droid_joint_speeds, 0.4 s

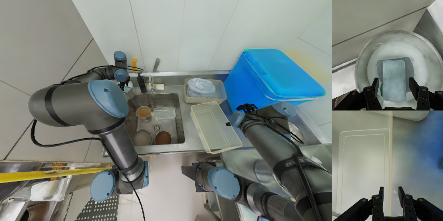R joints -112 -83 -134 -49 102 -34, 327 -495 101, 18 16 -97, 23 -97 -12, 34. L joints -79 -121 -84 -60 105 -57, 695 354 114, 5 28 -96, 93 -35 -6, 67. Camera 78 -10 753, 50 -1 -87, -2 -100 0

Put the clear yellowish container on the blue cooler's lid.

[0.01, -0.04, -0.03, 0.08, 0.00, 0.01, 0.62, 0.00, -0.02, -0.02, 0.04, 0.00, 0.00, 0.24]
